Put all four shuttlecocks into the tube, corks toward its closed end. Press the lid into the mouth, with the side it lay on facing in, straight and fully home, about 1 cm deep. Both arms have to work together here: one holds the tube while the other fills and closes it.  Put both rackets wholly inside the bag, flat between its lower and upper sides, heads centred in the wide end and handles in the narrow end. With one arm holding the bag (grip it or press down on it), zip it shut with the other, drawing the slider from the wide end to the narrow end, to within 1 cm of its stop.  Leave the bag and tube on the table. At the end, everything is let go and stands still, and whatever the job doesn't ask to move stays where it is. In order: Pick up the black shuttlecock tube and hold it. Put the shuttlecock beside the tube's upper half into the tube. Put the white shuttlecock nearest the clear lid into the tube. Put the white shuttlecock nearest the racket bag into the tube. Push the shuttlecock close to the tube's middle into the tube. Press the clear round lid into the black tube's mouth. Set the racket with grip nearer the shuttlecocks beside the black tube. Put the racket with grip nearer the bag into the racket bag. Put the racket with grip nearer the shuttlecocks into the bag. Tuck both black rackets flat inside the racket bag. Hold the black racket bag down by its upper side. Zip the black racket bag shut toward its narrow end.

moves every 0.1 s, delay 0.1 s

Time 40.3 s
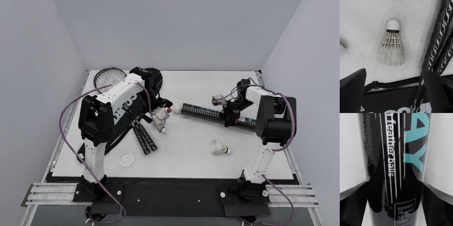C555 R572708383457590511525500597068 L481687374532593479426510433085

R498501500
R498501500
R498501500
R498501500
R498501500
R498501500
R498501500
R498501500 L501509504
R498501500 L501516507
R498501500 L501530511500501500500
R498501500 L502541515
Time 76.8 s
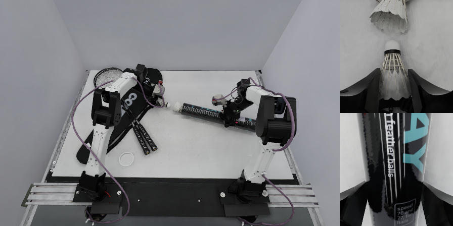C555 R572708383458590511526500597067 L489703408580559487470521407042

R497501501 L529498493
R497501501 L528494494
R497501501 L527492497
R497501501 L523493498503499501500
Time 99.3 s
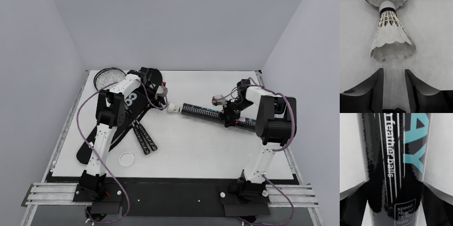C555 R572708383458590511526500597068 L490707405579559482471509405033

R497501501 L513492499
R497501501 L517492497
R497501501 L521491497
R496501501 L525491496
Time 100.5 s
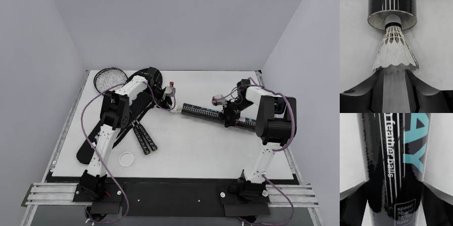C555 R572708383458590511526500597068 L501706404580558482472508404033

R497501501 L514494497
R497501501 L513494498503501501500
R497501501 L510494499503501501500
R496501501 L508494499503501501500
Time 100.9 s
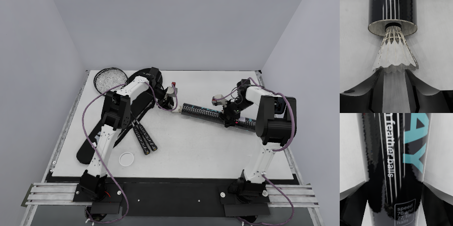C555 R572708383458590511526500597068 L503706403580557481472508404033

R496501501 L506494500503501501500
R497501501 L506494500503501501500
R497501501 L506494500503501501500
R497501501 L506494500503501501500
R496501501 L506494500503501501500
R497501501 L504495501503501501500
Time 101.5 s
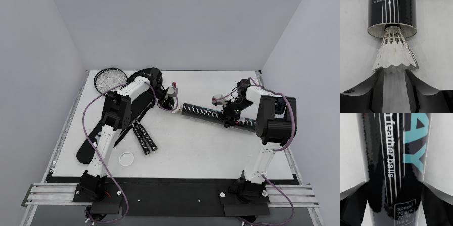C555 R572708383458590511526500597068 L504706403580558481472507404033

R497501501 L502495503
R497501501 L500494504
R497501501 L499495504
R496501501 L499497502
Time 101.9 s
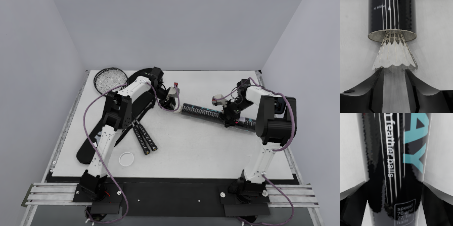C555 R572708383458590511526500597068 L505705403579558482471509405033

R497501501
R497501501 L498501500
R497501501 L498502499
R496501501 L499502499
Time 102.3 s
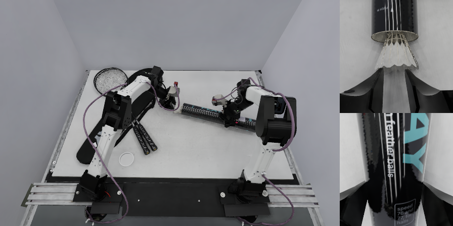C555 R572708383458590511526500597068 L505704403579559482471510405033

R497501501 L499502498
R497501501 L499502499
R497501501 L499502499
R496501501 L500502498
R497501501 L500502499
R497501501 L500502499
R497501501 L502502499
R497501501 L505502498
R496501501 L510502496
R497501501 L516502495
R496501501 L521502494
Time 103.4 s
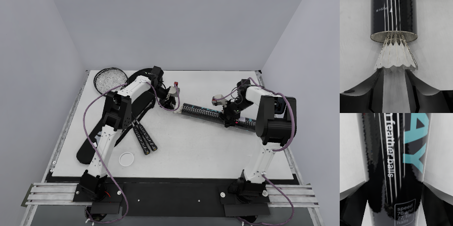C555 R572708383458590511526500597068 L506704403579559482471510405033

R497501501 L524502493
R497501501 L522502494
R496501501 L518503496
R497501501 L514503498
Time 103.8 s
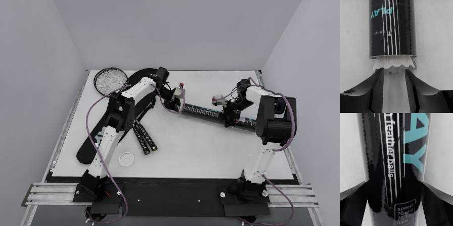C555 R572708383458590511526500597068 L513704400579559481469510405033

R497501501 L512503499
R497501501 L510503499
R496501501 L508503499
R497501501 L506504500
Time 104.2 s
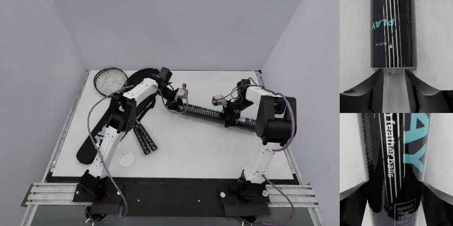C555 R572708383458590511526500597068 L515704400579559481470510405033

R497501501 L504504501
R497501501 L499502502
R496501501 L495501503
R496501501 L487491506
R497501501 L479481507
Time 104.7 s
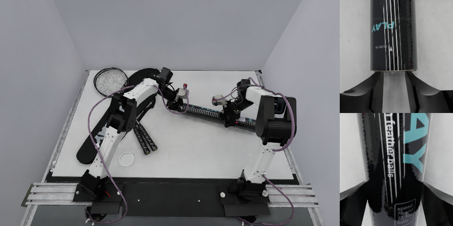C555 R572708383458590511526500597068 L516704399579559481470509405033

R497501501 L472462508
R496501501 L468447510501499500500
R496501501 L465453495499498504500
R496501501 L464466478496498509500
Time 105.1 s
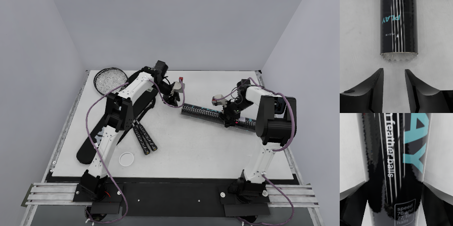C555 R572708383458590511526500597068 L508689404579559485472514405033

R497501501 L471490471493498510500
R497501501 L472502468494497513500
R496501501 L471511469495496514500
R496501501 L468517465495495517500
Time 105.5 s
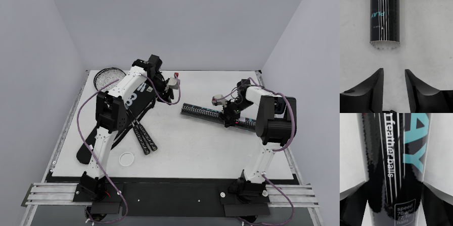C555 R572708383458590511526500597068 L499685393572567482473504404033

R496501501 L479511479499496512500
R497501501 L480509481500496512500
R496501501 L479511479500495513500
R496501501 L474516469498495516500
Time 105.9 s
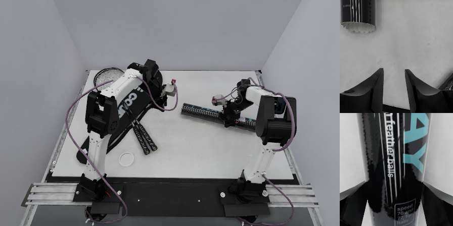C555 R572708383458590511526500597068 L492686386565574483475500403033

R497501501 L481513476498496512500
R497501501 L481510478499496512500
R496501501 L478512477499495513500
R497501501 L472517468497494516500
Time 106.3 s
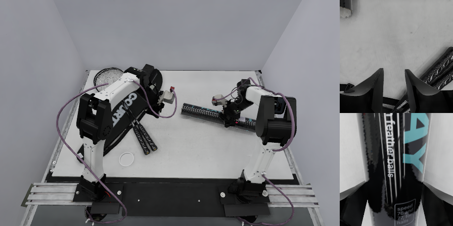C555 R572708383458590511526500597068 L484687376555582484479495402033

R496501501 L479513475498495513500
R496501501 L479511476500495513500
R497501501 L477513475500495514500
R496501501 L471517467500494517500
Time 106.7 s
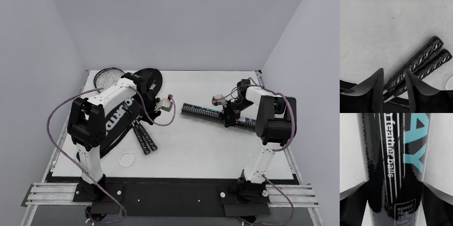C555 R572708383458590511526500597068 L477689367545588485483492402033

R496501501 L478514476500495513500
R496501501 L478513477501495513500
R497501501 L476514476502494514500
R496501501 L471517468502494516500
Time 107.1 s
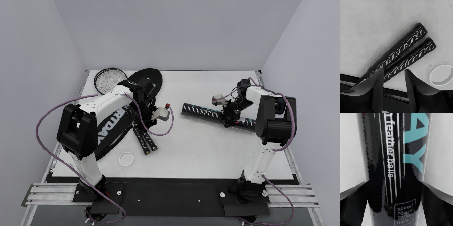C555 R572708383458590511526500597068 L470690358535593487487491401033

R496501501 L477514476502495513500
R497501501 L477512478503495513500
R496501501 L475514477503494514500
R496501501 L469518468502493517500
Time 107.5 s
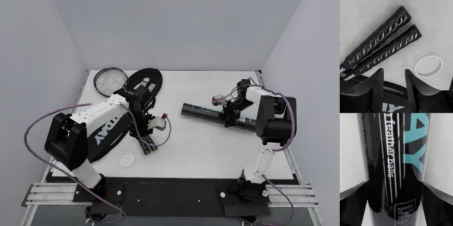C555 R572708383458590511526500597068 L464691350526596491491493401033

R496501501 L476514476501494514500
R496501501 L477511479502494514500
R496501501 L477512481501494513500
R497501501 L475515476500495514500
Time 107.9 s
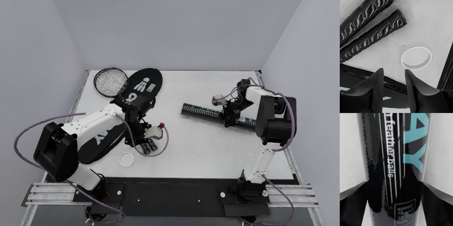C555 R572708383458590511526500597068 L458693342516599495495496400033

R496501501 L478512479500495512500
R496501501 L482510484500495511500
R496501501 L484510487499496510500
R497501501 L485511488498496509500
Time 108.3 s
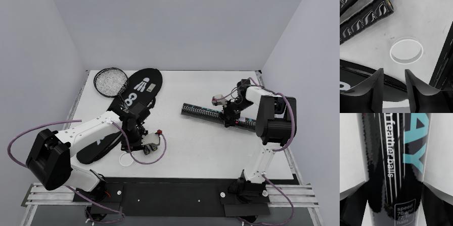C555 R572708383458590511526500597068 L453694336509600498497498400033

R496501501 L485510488498497509500
R496501501 L486509488498497508500
R496501501 L487509488498497508500
R496501501 L487509488498497508500
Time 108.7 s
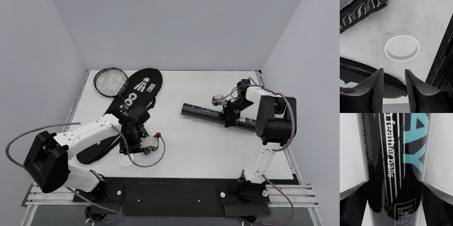C555 R572708383458590511526500597068 L451694334505600499499499400033

R497501501 L487509489498498508500
R496501501 L489509491498498507500
R496501501 L490508493498498506500
R496501501 L492508495498498506500
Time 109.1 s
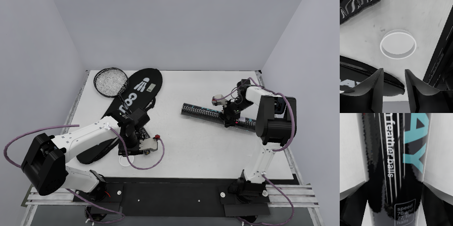C555 R572708383458590511526500597068 L450695332503600499500499400033

R496501501 L492508495497499506500
R496501501 L493508495497499505500
R496501501 L493508495497499505500
R497501501 L494507495497499505500
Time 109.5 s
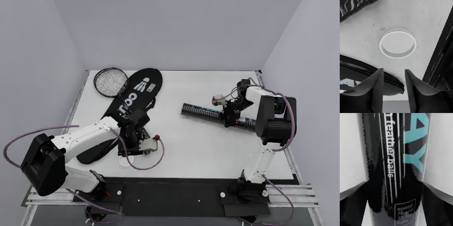C555 R572708383458590511526500597068 L449695332502600499501499400033

R496501501 L495506497498499504500
R496501501 L497504498498499503500
R496501501 L498502499
R496501501
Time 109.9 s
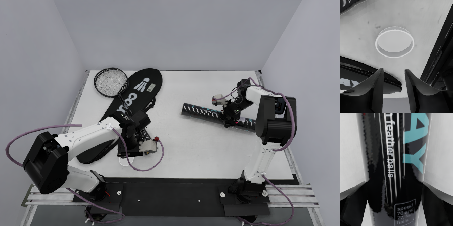C555 R572708383458590511526500597068 L447697331497600497502497400033

R496501501
R496501501
R496501501 L501503501
R496501501 L501507501
R496501501 L502516500
R496501501 L503524501
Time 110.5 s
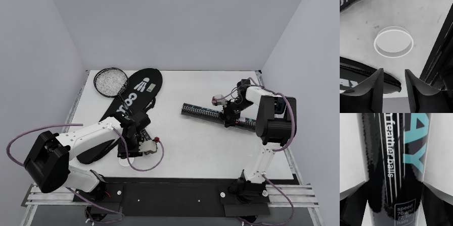C555 R572708383458590511526500597068 L447698330496600496502496400033

R496501501 L505527503
R496501501 L508525505503501497500
R496501501 L509519507504501496500
R496501501 L509516508504501496500
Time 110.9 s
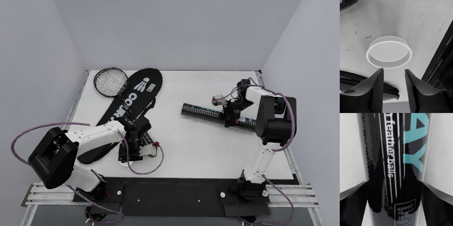C555 R572708383458590511526500597068 L446705329494600494502494400033

R497501502 L508513508503500497500
R496501502 L507512506503500497500
R496501502 L506511505503500497500
R496501501 L506510505503500497500
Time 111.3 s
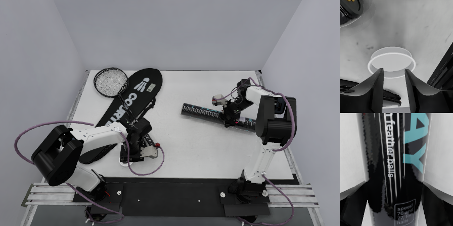C555 R572708383458590511526500597068 L447710329496600495502495400033

R497501501 L506508505502500498500
R496501501 L506508505
R496501501 L505507504
R496501501 L504505503502501498500
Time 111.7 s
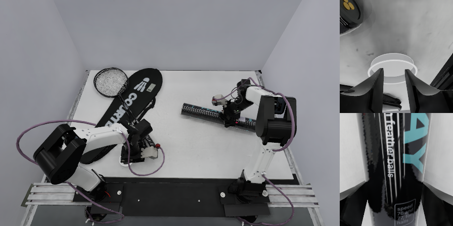C555 R572708383458590511526500597068 L447712330496600496502496400033

R496501501 L504504503502501498500
R496501501 L503503503
R496501501 L503503502
R496501501 L503503502
R496501502 L503503502
R496501501 L503503502
R496501501 L503503502
R496501501 L503503502
R496501502 L503503502
R497501501 L503503502
R496501501 L503503502
R496501502 L503503502
R496501502 L503503502
R496501502 L503499502
R496501502 L503496502
R496501502 L503496502
R496501502 L503496502
R496501501 L503497503501500498528
R496501501 L504497503501500498528
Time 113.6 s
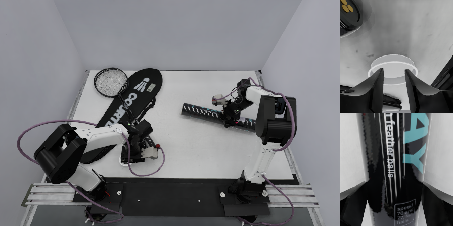C555 R572708383458590511526500597068 L447712330495600496502496400036

R496501502 L504497503501500498520
R496501502 L504498502501500498514
R496501501 L504498502501500498514
R496501501 L504499502500500498514
R494499501501497503490 L504495502500500498514
R492497500501497504490 L504490501500500498514
R487492498502495507490 L505479503500500497513
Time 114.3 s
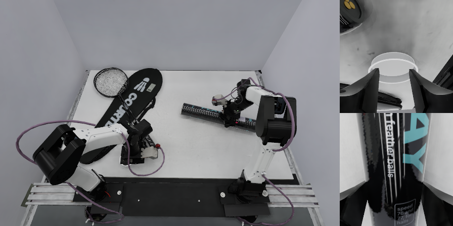C555 R572708383458590511526500597068 L448711330496600497502497400046

R482487496503493510490 L504469504500500497513
R476482493503491514490 L507462510499500493513
R471477492504490517490 L508460514497500490513
R473477495505491516490 L504471510495499492513
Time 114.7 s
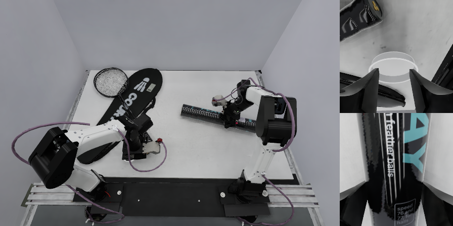C555 R571708379455589507524504597068 L452701335505600500503500400046

R472473501508491517490 L506473511494500490513
R471469506511491517490 L510474511493501488513
R472467512514491517490 L511476512493501488513
R472463515516491518490 L514475517493501485513
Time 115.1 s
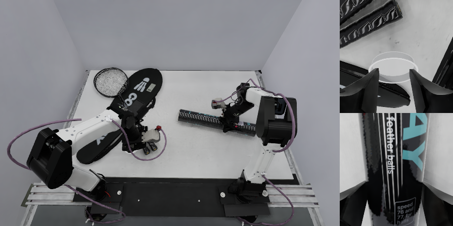C555 R567707373448585499520513597068 L456692341519598499505498400047

R472460519518490519490 L516476516492501484513
R473461521519491518490 L514478513492501486513
R474461522520491518490 L516476515493501484513
R474461523520491518490 L518474516492502483513
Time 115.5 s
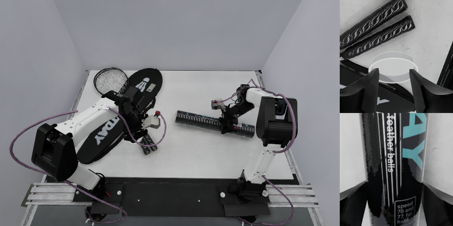C555 R563705371441581497516516597068 L460686348532595496505494400047

R476462523520491517490 L516477514492501484513
R476462523520491518490 L518475516494502483513
R475461523521492519490 L519475515495502481513
R476461524521492519490 L517476514495502483513
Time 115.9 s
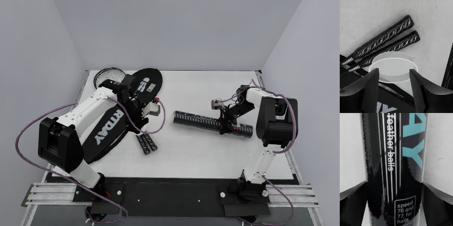C555 R560703369435576494511517598068 L466678355546588494504491401047

R477461524521493519490 L518474518497502481513
R477461524521493519490 L520472518498503480513
R479462525521494518490 L518475516498503482513
R480463526521494517490 L519473518499503481513
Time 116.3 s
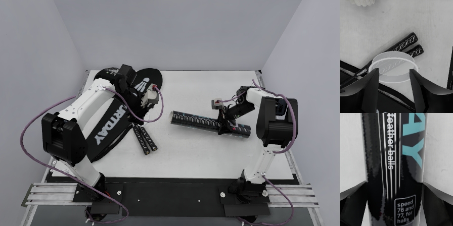C555 R557701367429570492505517598068 L471670362560579494502491400047

R482464527521495515490 L520472520499503480513
R484466528521496514490 L518474518499502481513
R487468529520497512490 L519472520500502480513
R488469529520498511490 L521471521500502479513
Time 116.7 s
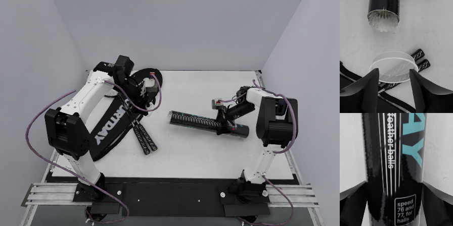C555 R555699366425566491502516599068 L477661369574567494499493400047

R489469530520498510490 L519473520501502481513
R490470530520498510490 L522478520500502482513
R490470530520498510490 L523484517500501484513
R491472528519499509490 L522488514499501487513
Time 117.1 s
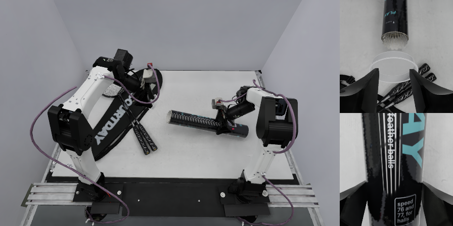C555 R554698368423564492500513599068 L482655375583555495496495400047

R492476523515499507490 L521494510499500490513
R494483516510500505490 L521499505499501493513
R496492509505500503490 L521502503499501495513
R498500503 L519506499497501496513
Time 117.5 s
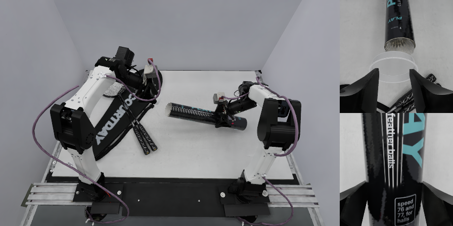C555 R552691374420560500499498600068 L487653378587550496497498400047

R499503499 L516508499496501497513
R500503498 L511507500497500498513
R500504497 L511506499497500498513
R500504497 L511509499497501498513
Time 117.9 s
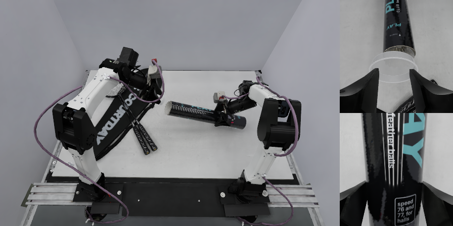C555 R552691375419559501499497600068 L490654378587549496497498400047

R500503497 L511509498497501499513
R500503497 L509508498497501499513
R500503497 L507507499497500499513
R500503497 L504508499497500499513
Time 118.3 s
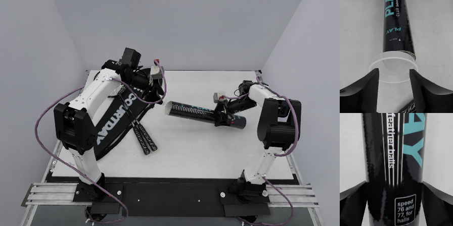C555 R552691375419559501499497600068 L492655378588548496496498400047

R500503497 L503508499497500500513
R500503497 L503507498497500500513
R500503497 L503506498497500500513
R501503497 L502506499498500500513
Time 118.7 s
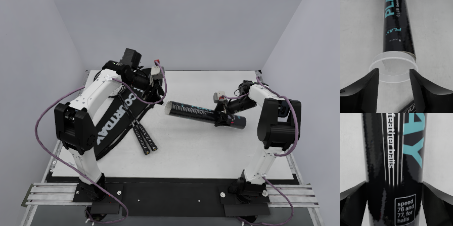C555 R552691375419559501499497600068 L493655378588548496497497400047

R501503498 L502504499498501500513
R501502498 L501503500499501500513
R500502499 L501501500499501499513
R501502499 L501499499500501499513
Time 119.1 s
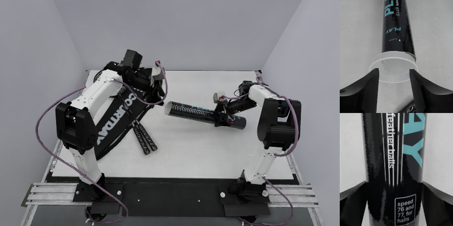C555 R552691374419559501500498600068 L493657378587548495497495400047

L500497499500501499513
L500497499500500499513
L500497499500500499513
L500498499500500500513
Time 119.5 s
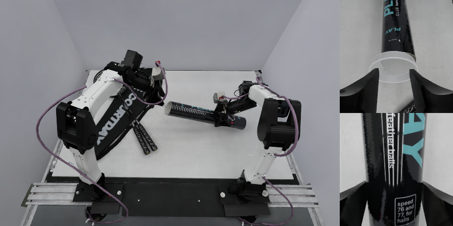C555 R552691374419559501500498600068 L493657378588548494497494400047

L500498500501500500513
L499498500501500500513
L499498500501500500513
L499498500500500500513
L500498500500500500513
L500498500501500500513
L498501499501500499513
L497505498501499498513
L493513496501499494513
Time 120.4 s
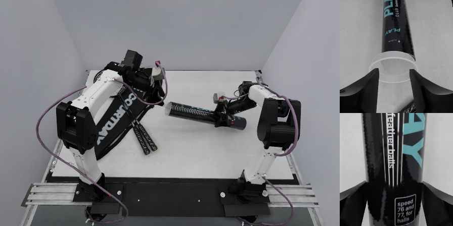C555 R552692374420560500500499600068 L493658377588547494496494400047

L490518494502498492513
L492508498503498492513
L493502503506497491513
L495499505507498490513
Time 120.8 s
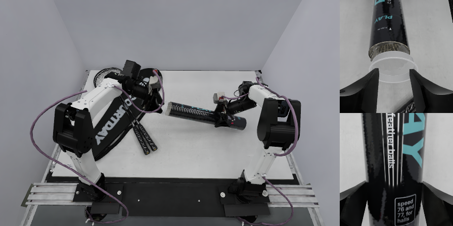C555 R552692374420560500500499600068 L491665375590543493497491400047

L495502501505498492513
L499501503504498494512
L503498505504498495512
L503497504504499496512
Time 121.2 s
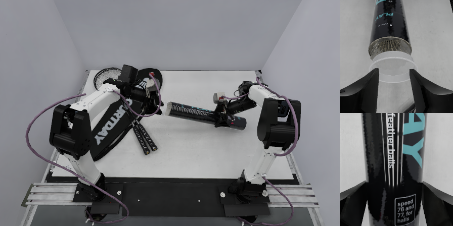C555 R552692374420560500500499600068 L491668374592538495497493400047

L505497502503499497512
L506497501503499498512
L507498500502499498512
L507499499502499499512
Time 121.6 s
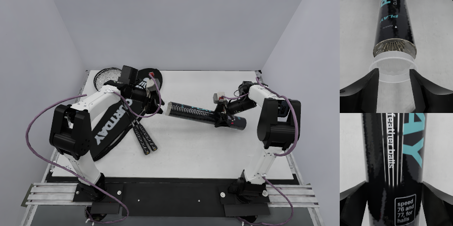C555 R552692374420560500500499600068 L492668375593537496498494400047

L507499499502499499512
L504499499502499500512
L501499500502499500512
L500499500502499500512
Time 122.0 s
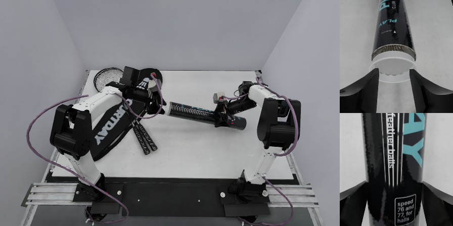C555 R552692374420560500500499600068 L494669375593536496498495400047

L499499500502499500512
L500499500502499500512
L500498500501499500512
L502497500501499501512
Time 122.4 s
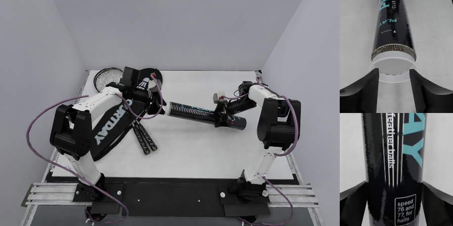C555 R552692374420560500500499600068 L494669375593535496498495400047

L504497500501499501512
L506500500501499501512
L506501502501499501512
L506503503501498501512
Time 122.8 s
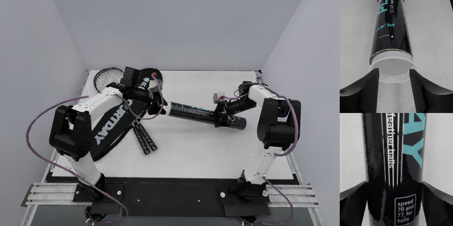C555 R552692374420560500499499600068 L496668374594535496497496400047

L505504503500498501512
L504505504500498501512
L505504504501499502512
L504504503501499501512
